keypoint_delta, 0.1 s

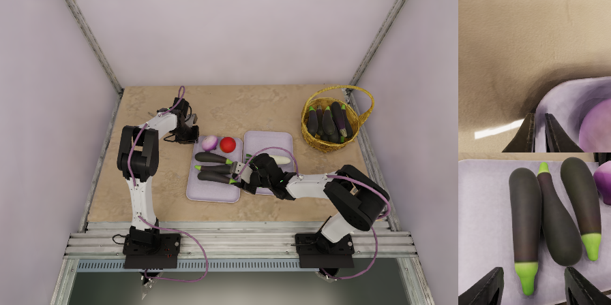R 12 892 394, -73 60 32, 28 -17 95, 49. L -163 935 591, 29 94 17, 96 -28 -8, 11. Camera 954, -1 87 49, 100 1 0

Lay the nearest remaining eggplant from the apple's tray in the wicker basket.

R490490502493491490490488499 L499512496481508492501500490
